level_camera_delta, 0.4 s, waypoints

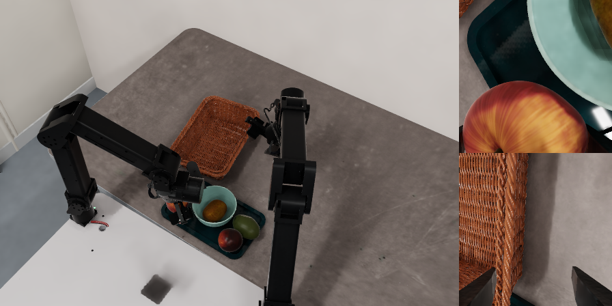R 88 1037 859, -41 86 30, 81 49 -31, 52. L -144 1097 720, 4 92 40, 36 36 -86, 80. Camera 1154, 0 78 63, 100 0 0

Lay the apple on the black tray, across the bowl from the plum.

R485504510497499505501 L499513499500500500508
